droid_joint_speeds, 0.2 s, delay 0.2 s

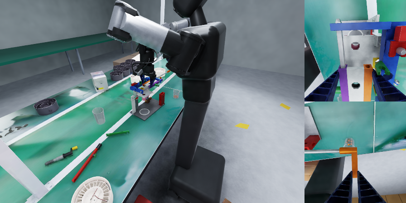R joints -82 -82 69 -115 -114 93 -29, 232 -251 257, -30 3 -95, -13 -99 1, 12. L joints -114 51 -97 -120 -79 -68 97, 278 70 220, 1 9 -100, 99 -14 0, 64. Camera -163 769 644, 41 -72 -56, -87 -50 0

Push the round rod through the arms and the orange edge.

[-0.01, 0.05, 0.00, 0.00, 0.01, 0.00, 0.05, 1.00, 0.00, 0.00, 0.00, 0.00, 0.00, 0.00, 0.00, 0.78]
